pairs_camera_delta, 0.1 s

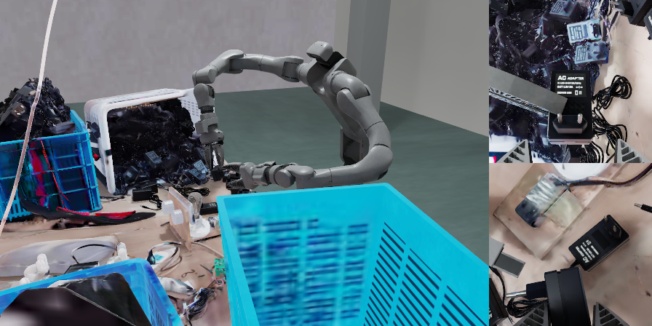R -121 23 1921, 16 98 -7, -90 17 41, 35. L -69 51 1850, -69 2 72, 30 92 26, 67. Camera 843, 0 -94 -34

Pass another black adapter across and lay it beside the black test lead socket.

R: position x=+1 y=-1 z=-1 rotation rx=-0.2 ry=-0.4 rz=-0.1 grip=-35 | L: position x=-1 y=+0 z=-1 rotation rx=-0.2 ry=+0.1 rz=+0.2 grip=+4
